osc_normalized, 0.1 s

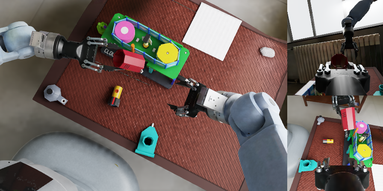R 433 -181 206, 2 57 -82, 99 10 9, 62. L 449 -9 252, 28 -96 -1, -95 -27 -16, 52. Camera 266 -169 1118, 13 7 -99, 45 -89 0

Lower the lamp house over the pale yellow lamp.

[0.009, -0.142, -0.036, -0.030, -0.095, -0.111, -0.21, 0.115, -0.020, 0.028, -0.060, 0.104, 0.166, 0.79]
